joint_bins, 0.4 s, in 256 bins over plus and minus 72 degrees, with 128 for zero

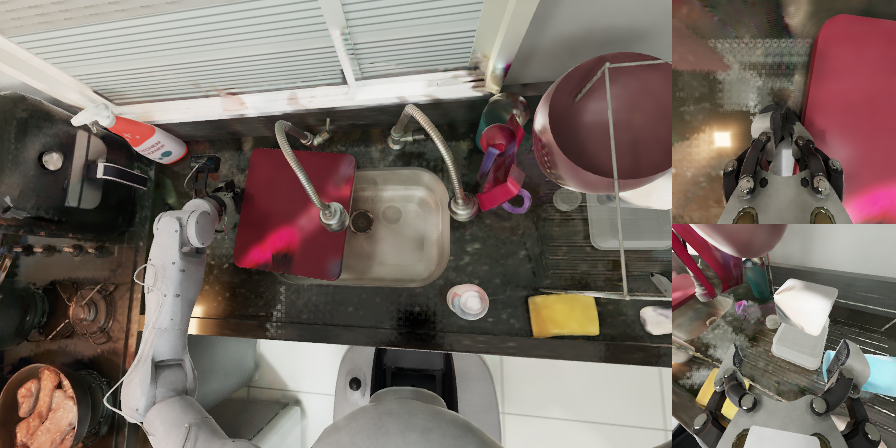R joints -95 -70 148 -117 -15 -47 72, 359 -448 176, 89 37 -27, 37 -93 -3, 121. L joints 53 -35 -64 -80 30 6 -58, 539 461 19, 54 1 -84, 1 -100 0, 0. Camera 313 -9 879, 15 22 -96, 2 -98 -22

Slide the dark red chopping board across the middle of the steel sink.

128 128 128 128 128 128 128 255 134 128 128 113 129 141 126 0
